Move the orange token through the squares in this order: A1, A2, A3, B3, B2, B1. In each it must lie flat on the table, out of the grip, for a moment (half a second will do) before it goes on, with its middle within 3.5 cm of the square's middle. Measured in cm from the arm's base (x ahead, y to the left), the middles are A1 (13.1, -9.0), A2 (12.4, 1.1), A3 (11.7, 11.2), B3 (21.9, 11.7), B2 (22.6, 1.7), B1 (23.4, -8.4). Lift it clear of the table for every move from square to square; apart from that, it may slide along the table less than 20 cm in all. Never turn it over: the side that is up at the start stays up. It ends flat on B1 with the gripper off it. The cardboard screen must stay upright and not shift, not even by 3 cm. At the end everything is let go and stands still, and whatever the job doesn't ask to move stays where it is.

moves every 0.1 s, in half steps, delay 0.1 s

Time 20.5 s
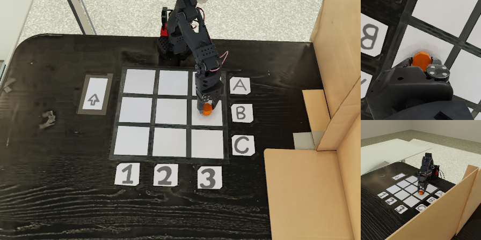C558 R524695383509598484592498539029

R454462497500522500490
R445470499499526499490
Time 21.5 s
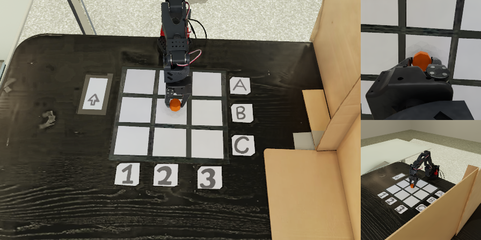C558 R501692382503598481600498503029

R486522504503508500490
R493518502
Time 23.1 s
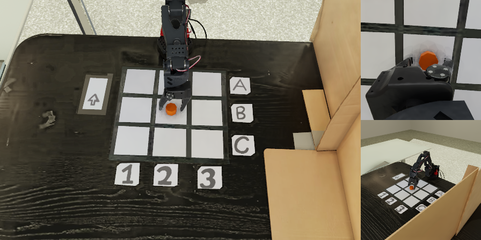C558 R501696383503598482600498503046

R482500500500510500475
R489492501500506500485
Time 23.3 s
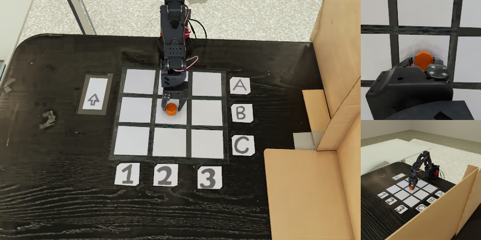C558 R500696382502598482600498500031

R493484499500504500488
R483470498500510500488
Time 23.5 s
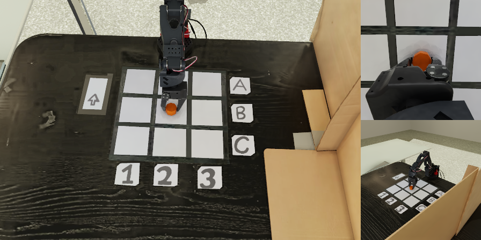C558 R499696382502598482600498499029

R469458499499516499488
R453462498497524500490
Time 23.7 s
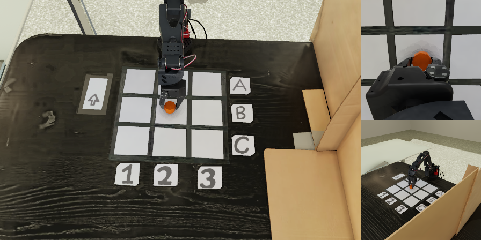C558 R497693383501599483600498496029

R443470500499528499490
R438482501500530500490
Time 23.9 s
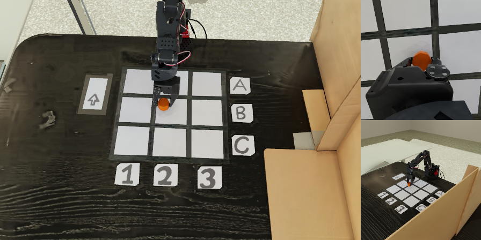C558 R492690382500598482599498488029

R435492501499532501490
R436508502500530500490
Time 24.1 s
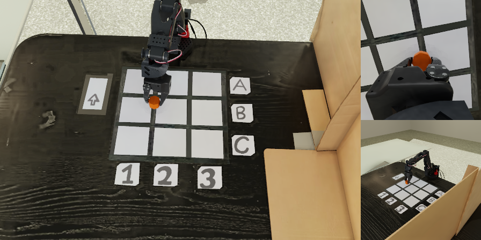C558 R486688382498598481597498477029

R442520505503528500490
R465514503501516499490
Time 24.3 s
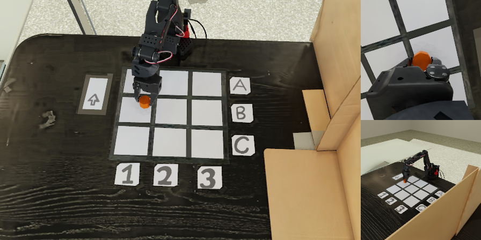C558 R480689383496598482594498467029

R476518500499512501490
R477524498499510501490
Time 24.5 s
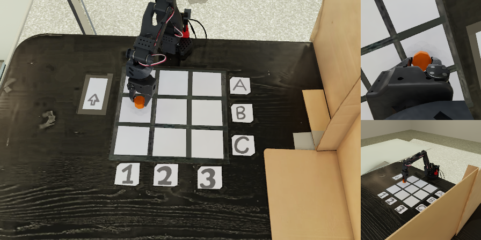C558 R477691383495598483593498463029

R479526503500510500490
R487520502500506500490
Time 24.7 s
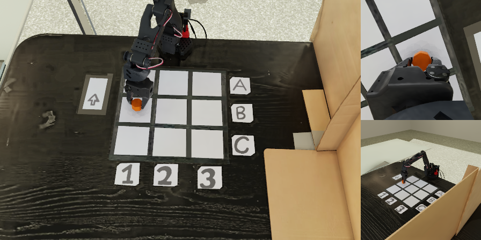C558 R475693383495598483592498460029

R492518500
R495512503
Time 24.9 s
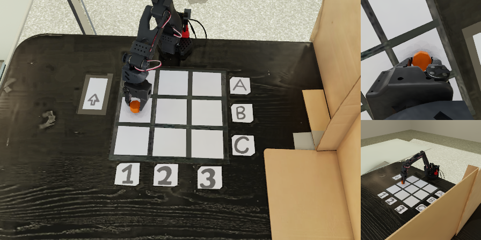C558 R474695382494598482591498459029

R496506504
R501502499500500500526
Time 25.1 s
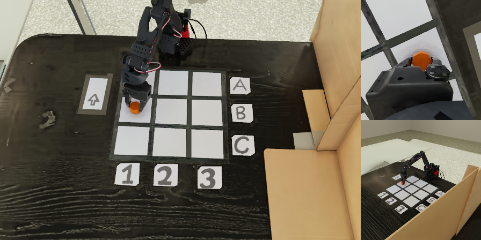C558 R474696382494598482591498459029

R508500497500496500526
R511500497500496500521
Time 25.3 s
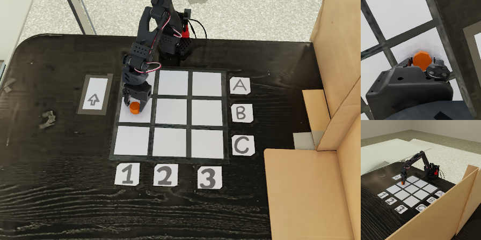C558 R474696382494598482591498459042

R512500495500494500506
R514498494500494500500
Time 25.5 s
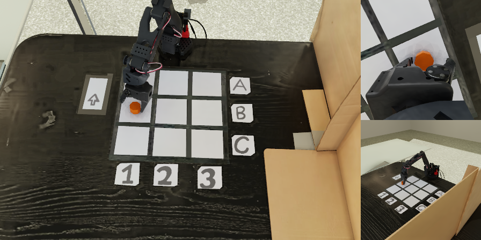C558 R475696382495598482592498461054

R508500497
hold
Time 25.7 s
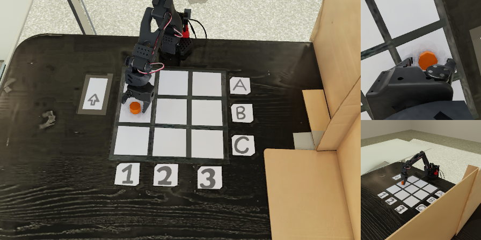C558 R476696382495598482593498463054

hold
hold
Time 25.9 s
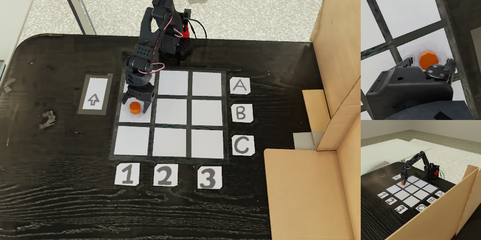C558 R476696381495598482593498463054

hold
R500488503
R500474503499500501500
R502456507493500502508
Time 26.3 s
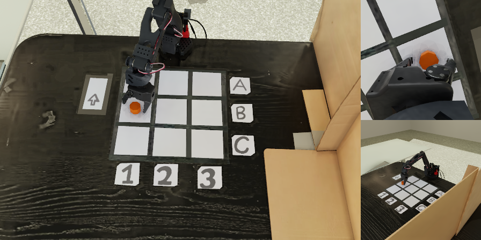C558 R476696382495598483593498463054

R505440510488500505508
R508442521483500507510
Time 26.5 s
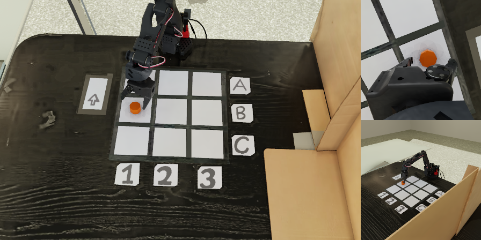C558 R476690382494597479593498463059

R510448525481500507507
R507464519483500507506
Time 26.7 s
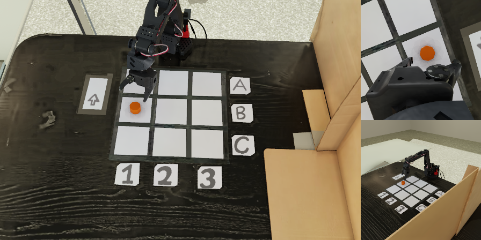C558 R477684384492596473593498463064

R506476514489498503500
R505488507
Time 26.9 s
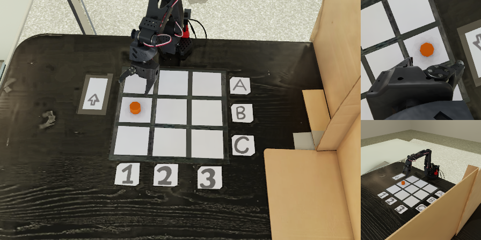C558 R478681386490594468593497463068

R503496503
hold
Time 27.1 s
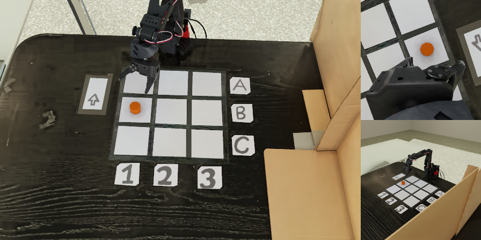C558 R478680386489594467593497463068

hold
hold
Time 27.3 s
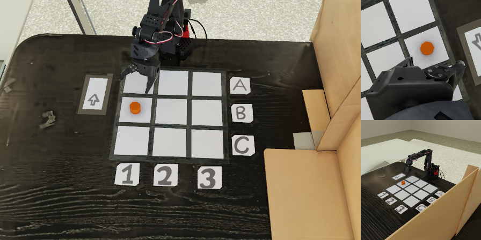C558 R478680387490594467593497463068

hold
hold
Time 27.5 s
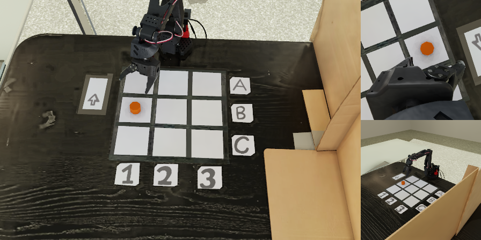C558 R478680387490594467593497463068

hold
hold
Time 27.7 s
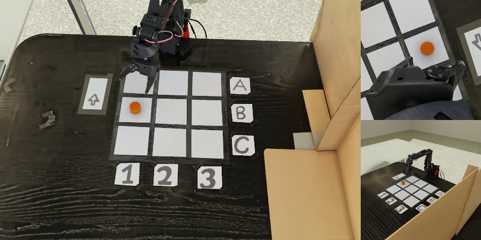C558 R478680387490594467593497463068

hold
hold
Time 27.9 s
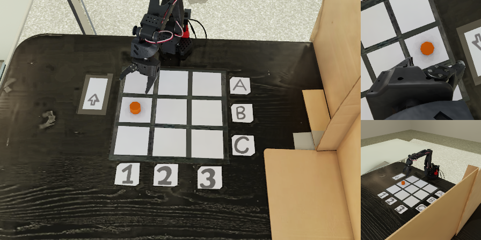C558 R478680387490594467593497464068

hold
hold
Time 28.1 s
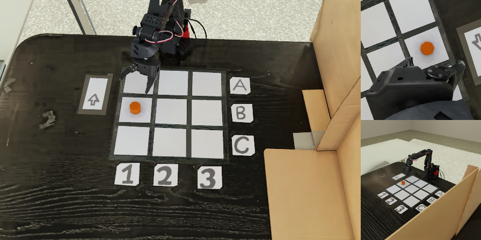C558 R478680387489594467593497464068

hold
hold
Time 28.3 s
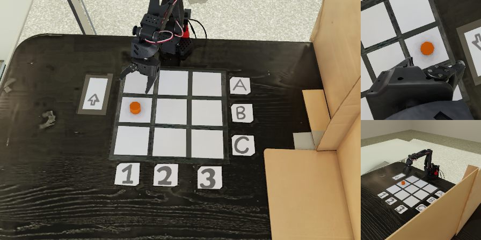C558 R478680387489594467593497464068

hold
hold
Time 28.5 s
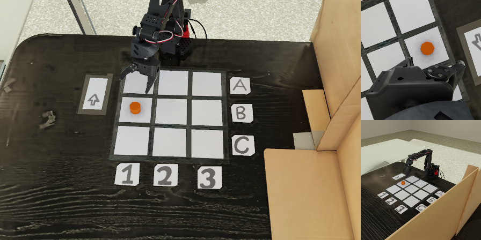C558 R478680387489594467593497464068

hold
hold
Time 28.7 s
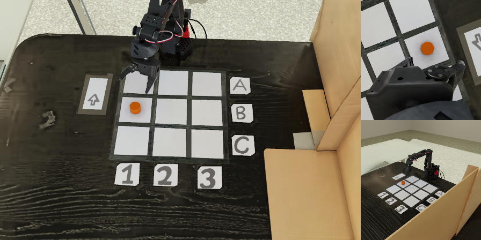C558 R478680387489594467593497464068

done
